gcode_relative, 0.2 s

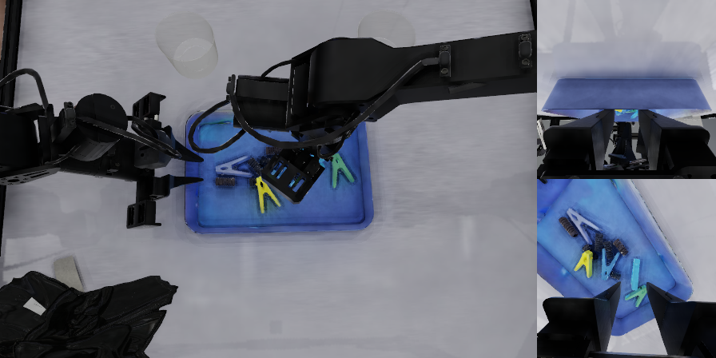R 49 -46 54, 0 1 -100, 77 -63 0, 36. L 32 129 40, -2 -78 -63, 100 -2 0, 25. Camera -128 27 707, 21 -1 -98, -3 -100 0

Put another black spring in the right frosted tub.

T1 G91 G1 X-5.4 Y5.8 Z0.0 A-0.2 B-0.5 C17.5 S36.5
T2 G91 G1 X0.0 Y0.0 Z0.0 A0.0 B0.0 C0.0 S24.4
